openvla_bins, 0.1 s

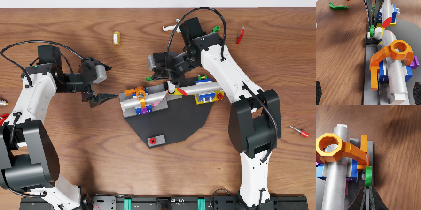R -7 -90 856, -75 31 59, -20 -95 25, 5. L -148 -72 822, 84 -7 53, 24 93 -27, 94. Camera 908, 0 -32 -95

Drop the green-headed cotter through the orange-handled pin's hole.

128 129 130 128 128 128 0 128 128 128 128 128 128 255
